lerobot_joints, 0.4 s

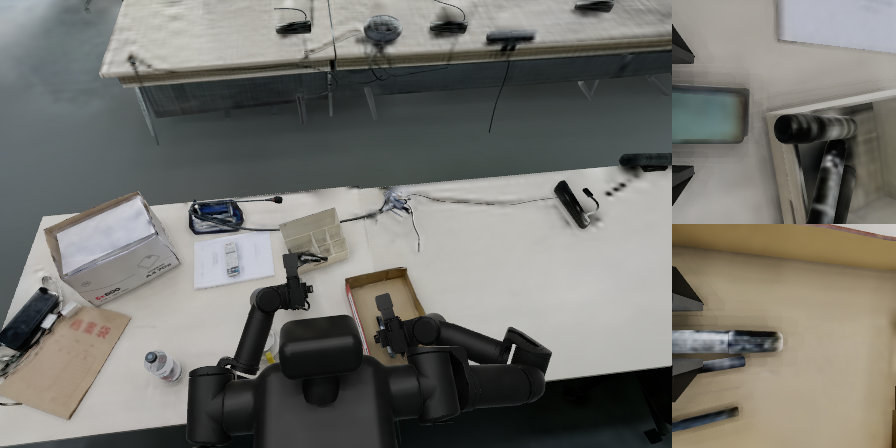R joints -9 -66 48 -130 -100 36 -58, 257 -209 30, 29 6 -95, 21 -98 0, 37. L joints -15 7 -20 -98 73 63 73, 445 82 34, 43 4 -90, 9 -100 0, 74. Camera -149 -23 1366, 54 -4 -84, -9 -100 -1
{"right_j1.pos": -9.0, "right_j2.pos": -65.8, "right_j3.pos": 48.4, "right_j4.pos": -129.6, "right_j5.pos": -99.7, "right_j6.pos": 36.2, "right_j7.pos": -58.4, "right_grip.pos": 34, "left_j1.pos": -14.8, "left_j2.pos": 7.3, "left_j3.pos": -20.3, "left_j4.pos": -98.1, "left_j5.pos": 73.1, "left_j6.pos": 63.3, "left_j7.pos": 73.0, "left_grip.pos": 69}

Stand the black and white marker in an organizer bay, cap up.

{"right_j1.pos": -8.8, "right_j2.pos": -64.9, "right_j3.pos": 48.9, "right_j4.pos": -128.7, "right_j5.pos": -98.6, "right_j6.pos": 36.1, "right_j7.pos": -58.0, "right_grip.pos": 0, "left_j1.pos": -16.1, "left_j2.pos": 11.8, "left_j3.pos": -26.0, "left_j4.pos": -96.5, "left_j5.pos": 76.4, "left_j6.pos": 57.2, "left_j7.pos": 72.2, "left_grip.pos": 69}
